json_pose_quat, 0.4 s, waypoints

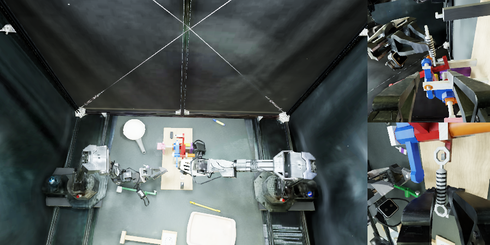R 66 -9 123, 14 49 -86, -7 -86 -51, 13. L 71 78 114, 15 -99 4, 9 -2 -100, 39. Camera -218 11 1249, 43 -1 -90, 2 -100 2
{"right": {"position": [0.066, -0.009, 0.123], "rotation": [0.260, -0.962, 0.053, -0.058], "gripper": 0.013}, "left": {"position": [0.071, 0.078, 0.114], "rotation": [0.086, -0.022, 0.694, -0.715], "gripper": 0.039}}

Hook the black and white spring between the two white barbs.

{"right": {"position": [0.065, -0.009, 0.122], "rotation": [0.263, -0.962, 0.051, -0.048], "gripper": 0.000}, "left": {"rotation": [0.087, -0.022, 0.694, -0.714], "gripper": 0.040}}
